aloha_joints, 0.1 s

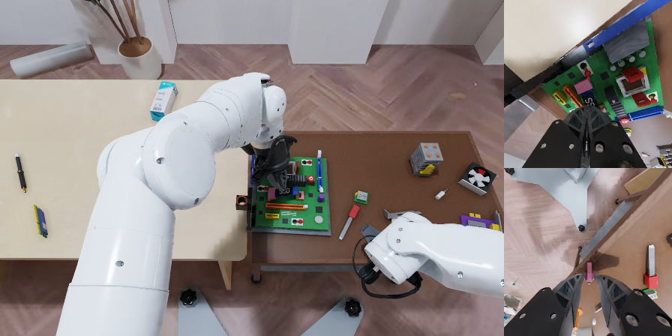R joints -10 -32 -25 -122 -31 34 73, 332 -233 43, 21 -24 -95, 76 65 1, 22. L joints -6 -90 58 -45 112 14 64, 481 11 77, -22 -26 -94, 86 -51 -6, 0. Camera 85 64 814, 51 3 -86, 5 -100 0
[-0.105, -1.576, 1.021, -0.781, 1.962, 0.237, 1.125, 0.00, -0.175, -0.560, -0.438, -2.135, -0.537, 0.600, 1.266, 0.26]

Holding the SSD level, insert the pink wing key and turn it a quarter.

[-0.105, -1.576, 1.021, -0.781, 1.962, 0.237, 1.125, 0.00, -0.195, -0.569, -0.449, -2.110, -0.541, 0.591, 1.245, 0.26]
